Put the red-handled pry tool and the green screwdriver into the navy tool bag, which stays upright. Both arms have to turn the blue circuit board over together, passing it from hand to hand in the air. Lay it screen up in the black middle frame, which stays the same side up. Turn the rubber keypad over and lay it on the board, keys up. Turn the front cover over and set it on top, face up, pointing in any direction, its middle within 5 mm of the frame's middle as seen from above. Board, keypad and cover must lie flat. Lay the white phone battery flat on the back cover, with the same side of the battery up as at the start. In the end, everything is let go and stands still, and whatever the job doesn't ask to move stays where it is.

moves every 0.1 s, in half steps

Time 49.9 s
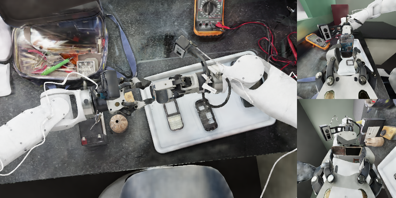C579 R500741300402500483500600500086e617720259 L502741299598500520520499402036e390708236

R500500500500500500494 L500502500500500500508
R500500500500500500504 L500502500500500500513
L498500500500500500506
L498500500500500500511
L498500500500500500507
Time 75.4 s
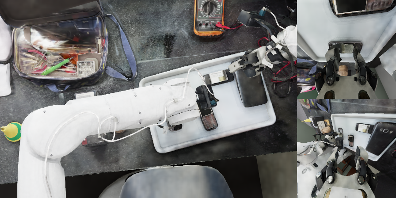C579 R558747316442581488578559520054e617669254 L517784289499600501528501404039e449688268

L502456504
L502470504
L502486502
L500496502
L502496502
L502496502
L502496502
L500496502
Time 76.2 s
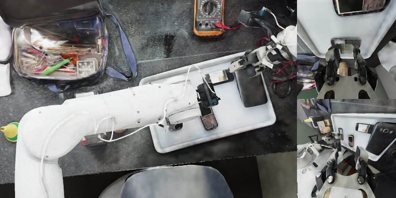C579 R558747316442581488578559520054e617669254 L517780289500600501528501404039e448686267

hold
hold
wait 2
L496480508503502488500
L491460516505502474500
L487456519510500464500
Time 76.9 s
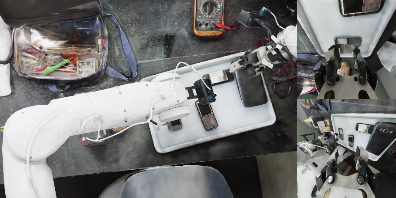C579 R558747316442581488578559520054e617669254 L516775292512599504528501404039e439684266

L489462511510502462500
L490466507508502462500
L489466509508502460500
R476496493497502512500 L490470507508502460500e408532467
R453494485495502526500 L490470505508502462500e414538463
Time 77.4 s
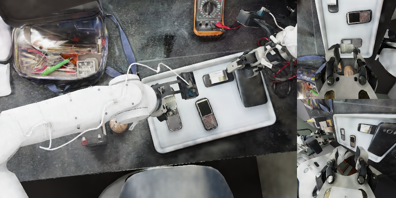C579 R555746315437577487575564519054e617670254 L514766295545588512525500403039e416686260

R441496481492502532500 L492470506506502460500
R443498481492502532500 L490470507508502460500
R443498479492500532500 L486472507508500462500
R443498479490500532500 L488470505506502462500
R443498481490502532500 L488470507506502460500
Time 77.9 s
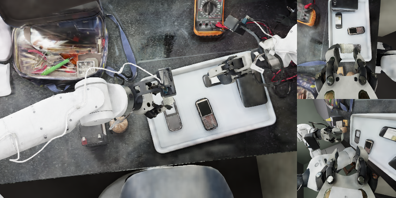C579 R540744311418555483554583513054e619677256 L512756298574566517523499403039e400694249

R443498481492502532500e512544509 L486472507508500460500e454544455
R443498479492502534500e510546509 L482474505508500462500e460546456
R441496479490502534500 L482472503506502462500
R443498479490500532500 L480474505506502460500
R443498479492500532500 L478476507508500460500
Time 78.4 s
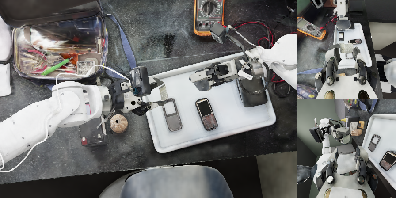C579 R525742306406528482527596507054e619686259 L509747299592534519520500402039e392703240

R441498479490500532500 L474480503506500462500
R441498479490500532500 L472480498506500462500
R441500481490500530500e487552521 L472480500508500462500
R445502481491502528500e485554519 L474484499506500464500
R465502488495502520500 L482494501503500478500e499530486
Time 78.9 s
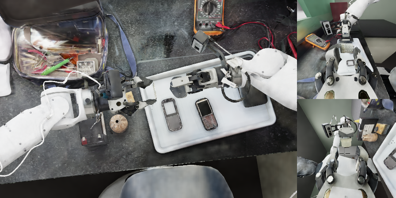C579 R512741302402501482501600501054e616696264 L503741299598502519519501402039e389710235

R470504490498500506500 L492504500500500494500e498520492
R468500494
R468498490
R474498493
R486500495
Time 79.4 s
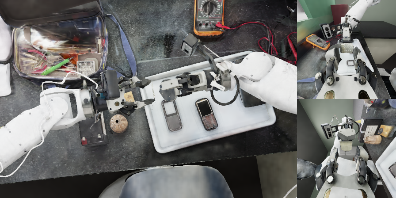C579 R505741301402500482500600500054e613697266 L502741299598500519519501402039e389712234

R488500497
R486500497
R482500495
R484500495
R484500495
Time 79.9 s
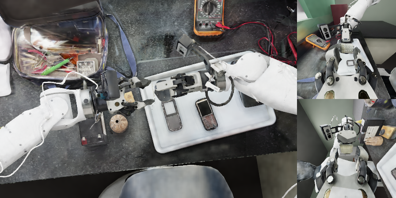C579 R502741300402500482500600500054e612697268 L502741299598500519519500402039e389712234

R490500495e500510500
R494500496500498500494e502510498
R500500500498500502494
R502500502498500500488
R500502500500500500488
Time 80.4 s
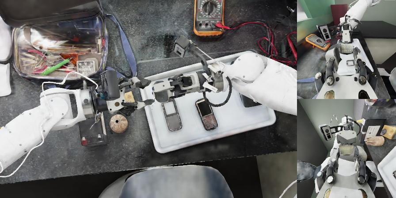C579 R501741300402500481500600500043e612698268 L502741299598500519519500402039e389712234

R500500502500502500488
R500500502500502500488
R500500500500500500490
R500500500500500500491
R500500500500500500494
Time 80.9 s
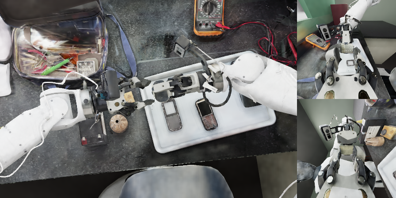C579 R501741300402500481500600500036e612698268 L502741299598500519519500402038e389712234

R500500500500500500494
R500500500500500500504 L500500502500500500514
L498500502500500500508
L498500502500500500512
L498500500500500500506
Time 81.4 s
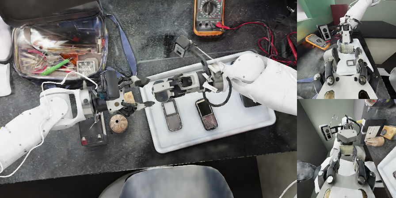C579 R501741300402500481500600500036e612698268 L502741299598500519519500402050e389712234

L498500500500500500511
L498500500500500500508
R520502503 L476500497500500500505
R540504508 L456500492
R550510509505500484500 L450502493498498506494
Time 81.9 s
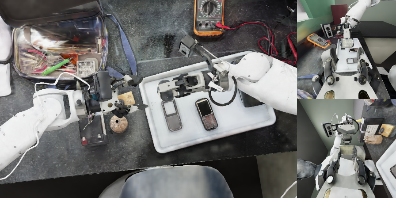C579 R506742300402502481502600500036e614698266 L497741298598501519519500402059e387710231

R546514500510498470500 L456504490497498512494
R540508494512498467500 L464504490495498522488
R539512490512498465500e530470468 L472506491492498532488
R537514486512496465500e528474467 L478504491492500534488
R535512486512496465500 L479504489492500534488
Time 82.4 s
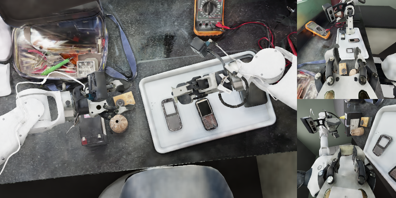C579 R516748298408535480534594509036e620690259 L489744296595525520521499402041e383703225

R535512484512496465500 L481510487492500536488
R535512482514496465500 L483510485494500536488
R535514482514496465500 L485512487494498534488e496486494
R533514482512496465500 L487514487494498534490e500490500
R533516482512496465500e509484482 L489514487492500534494
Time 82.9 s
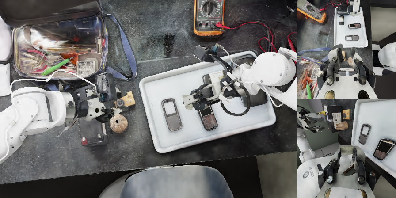C579 R526753294426565482562576519036e623682253 L484748293581555518523498403022e382698223

R533516482512496465500e507486484 L491514487492500534500
R531514480512496465500 L496504492497500520500
R533516480512494465500 L502500494
R533518480512494463500
R533520480510494462500
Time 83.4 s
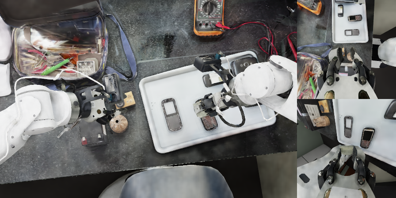C579 R535758290452587488583549528036e623677251 L483749292574565516523499403020e382696225

R531520480512494463500
R533524482512494463500e483480509
R529526484512494463500e477482517
R525530481510494464500
R519534485510494464500
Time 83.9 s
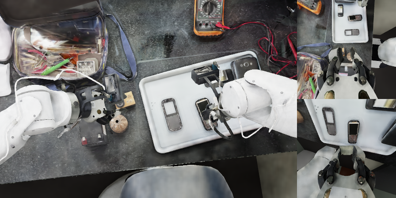C579 R543765286484599497593516534036e617671254 L483750292574565516523499403020e382696225

R515534489508494468500
R509526490505494476500
R504522492503496488500
R502520496
R502520496
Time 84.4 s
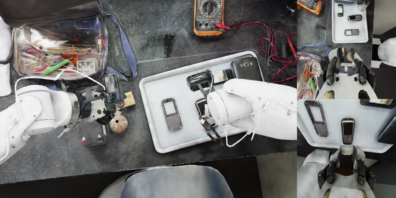C579 R545771285498600500593502536036e610668259 L483750292574565516523499403020e382696225

R502518496500500498500e486494507
R502516496e482490507
R504514496
R502514496500498498500
R500510496
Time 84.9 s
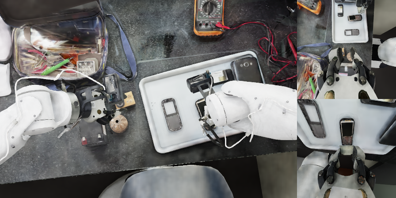C579 R546774285499600501593501536036e608668261 L483750292574565516523499403020e382696225

R500506496
hold
hold
R500526500
R502550502
R502552500
